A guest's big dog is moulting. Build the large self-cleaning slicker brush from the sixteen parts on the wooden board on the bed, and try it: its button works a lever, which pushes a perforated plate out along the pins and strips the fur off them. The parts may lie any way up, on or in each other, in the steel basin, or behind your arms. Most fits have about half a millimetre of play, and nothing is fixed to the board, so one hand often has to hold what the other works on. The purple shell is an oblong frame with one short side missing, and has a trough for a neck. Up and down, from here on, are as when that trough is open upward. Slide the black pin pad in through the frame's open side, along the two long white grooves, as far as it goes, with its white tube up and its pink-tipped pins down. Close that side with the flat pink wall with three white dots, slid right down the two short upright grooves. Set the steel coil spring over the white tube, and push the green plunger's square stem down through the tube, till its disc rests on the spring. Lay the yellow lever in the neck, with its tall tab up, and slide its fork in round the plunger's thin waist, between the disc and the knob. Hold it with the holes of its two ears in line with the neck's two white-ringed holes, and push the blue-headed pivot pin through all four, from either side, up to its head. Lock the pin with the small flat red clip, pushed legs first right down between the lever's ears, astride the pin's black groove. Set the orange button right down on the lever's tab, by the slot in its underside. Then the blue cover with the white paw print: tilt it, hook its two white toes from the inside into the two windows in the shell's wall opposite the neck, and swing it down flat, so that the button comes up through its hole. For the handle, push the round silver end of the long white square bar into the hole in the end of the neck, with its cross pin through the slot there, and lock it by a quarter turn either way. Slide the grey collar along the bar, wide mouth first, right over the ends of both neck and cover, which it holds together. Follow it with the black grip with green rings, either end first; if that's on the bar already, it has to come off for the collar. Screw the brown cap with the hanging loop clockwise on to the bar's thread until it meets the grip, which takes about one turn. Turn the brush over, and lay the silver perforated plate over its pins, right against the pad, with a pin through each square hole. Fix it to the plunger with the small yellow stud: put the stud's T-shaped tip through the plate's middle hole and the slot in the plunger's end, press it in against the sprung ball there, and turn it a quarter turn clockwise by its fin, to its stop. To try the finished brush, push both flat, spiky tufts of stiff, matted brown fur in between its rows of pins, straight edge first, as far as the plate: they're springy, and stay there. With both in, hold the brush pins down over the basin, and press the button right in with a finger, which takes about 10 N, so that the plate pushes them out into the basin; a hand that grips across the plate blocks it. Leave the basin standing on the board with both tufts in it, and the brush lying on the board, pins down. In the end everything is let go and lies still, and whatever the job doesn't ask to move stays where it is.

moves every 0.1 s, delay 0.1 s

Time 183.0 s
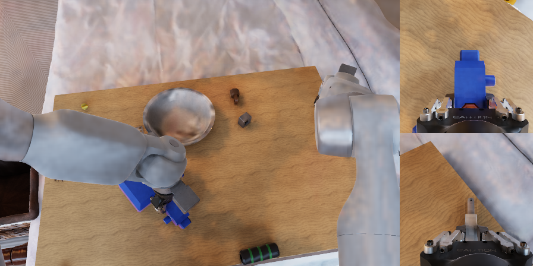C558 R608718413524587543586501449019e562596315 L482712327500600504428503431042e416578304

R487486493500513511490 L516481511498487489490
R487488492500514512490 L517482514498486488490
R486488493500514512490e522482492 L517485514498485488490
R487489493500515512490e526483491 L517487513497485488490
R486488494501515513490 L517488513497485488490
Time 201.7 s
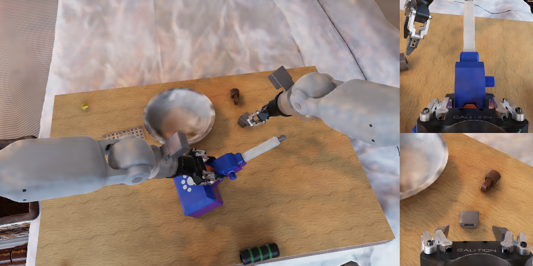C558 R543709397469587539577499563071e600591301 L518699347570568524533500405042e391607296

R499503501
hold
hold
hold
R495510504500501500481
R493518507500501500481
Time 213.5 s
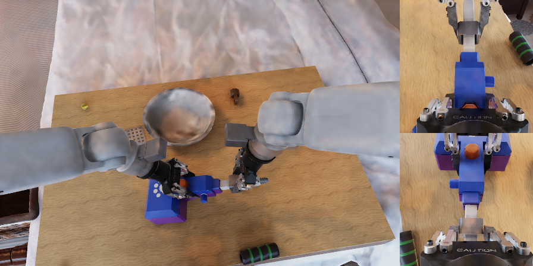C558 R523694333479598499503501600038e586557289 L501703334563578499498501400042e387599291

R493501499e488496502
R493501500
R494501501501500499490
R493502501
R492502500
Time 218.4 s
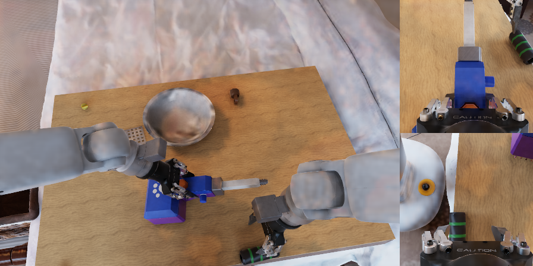C558 R534703299477597496481500598069e600556278 L500704334563578499498501400042e387599291

R503512491e507510505
R503509493
R502508494500499500500
R502507495
R502507495
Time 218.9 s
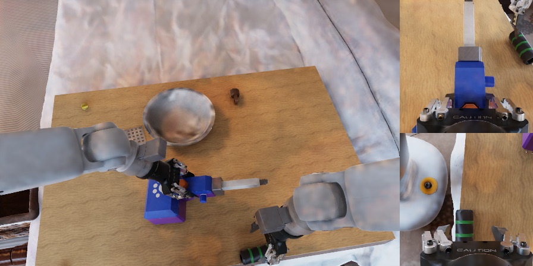C558 R536708296476597495480500598069e602560280 L500704334563578499498500400042e387599291

R502507495499499501500
R501507495
R501504497
R500502499
hold
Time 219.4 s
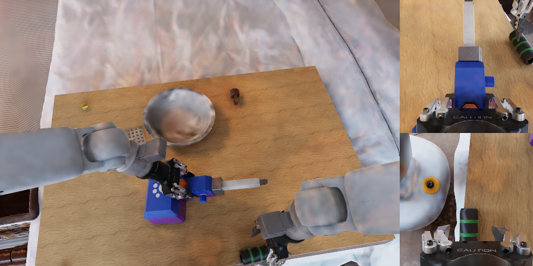C558 R537710294476597494479500598069e602562282 L500703334563578499498500400042e387599291

hold
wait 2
R498511499500500500481
R496519498501500500481
R497516497500499500486
R497513497
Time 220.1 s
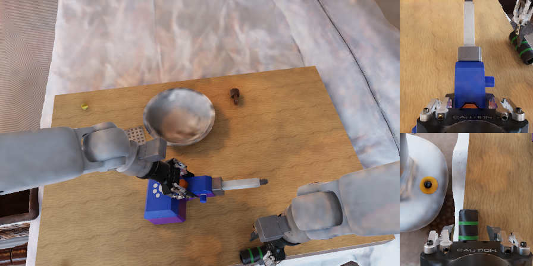C558 R536715294475597495479500598051e601565286 L500703334563578499498501400042e387599291

R496513500
R497513498
R498510498
R498508499
R498508500
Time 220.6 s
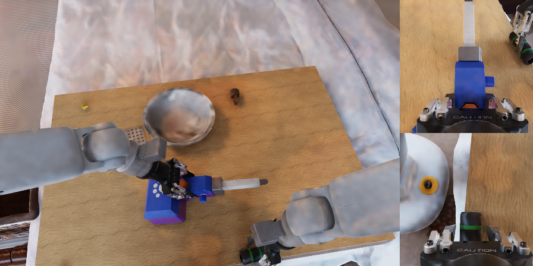C558 R534720293475597495478500598050e600570291 L500703334563578499498500400042e387599291

R499508500
R499506500
R499505500
R499504500
R499502500
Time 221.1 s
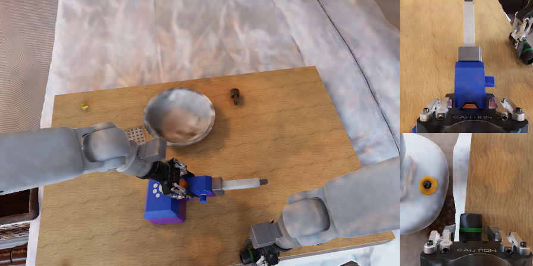C558 R533723293475597495478500598050e599572293 L500703334563578499498500400042e387599291

hold
R500500501500500499472
R500500500500500499472
R500500500500500500480e503502499
R500500500500500500487e504503499
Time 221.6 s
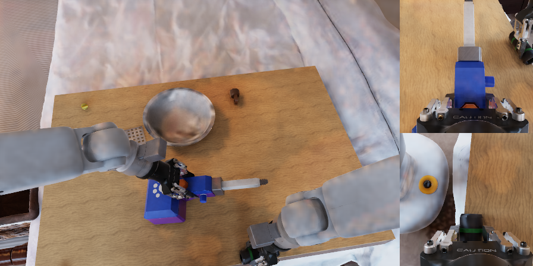C558 R533723293475597495478500598036e599572293 L500703334563578499498500400042e387599291

R500500500500500500487
R500500500500500500487
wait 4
R500487500499501500490
R501473500498502500490
R501473505494505501490
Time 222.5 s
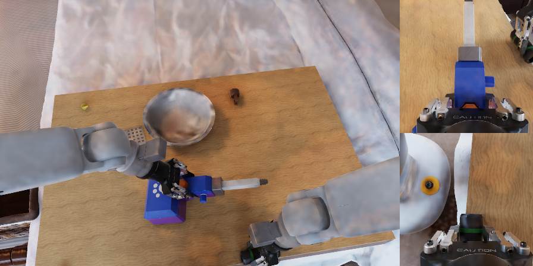C558 R533719293475597493479502598036e600571291 L500703334563578499498500400042e387599291

R502480508489508501490
R502485513488510502490
R502487514487510502490
R503488513486510502490
R503488514486510501490
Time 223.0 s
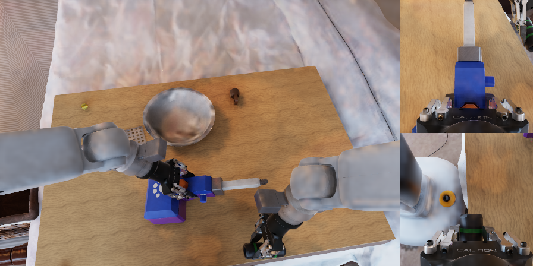C558 R534710295470591473495527596036e602568287 L500703334563578499498500400042e387599291

R503489512486511501490
R504490512486511501490e504511504
R504490511486510501490e504513505 L493498496500505505490
R503489512486511502490 L485496493501510509490
R503489511485511502490 L482494494503511511490
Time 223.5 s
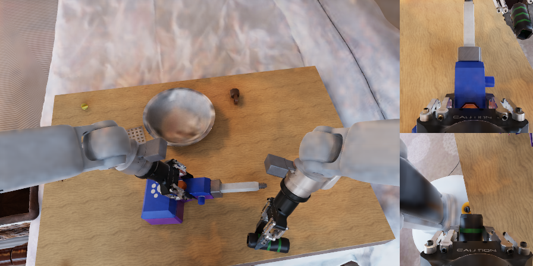C558 R536704298460580455511552585036e603572290 L498703332558581495491500400042e388596292

R504490511485511501490 L482494494503511511490
R503492510487510501490 L483494491502511511490
R503493509489508501490 L485495493502509510490
R503495506491506500490 L489497495502507507490
R500498505495503500490 L490498496501506506490
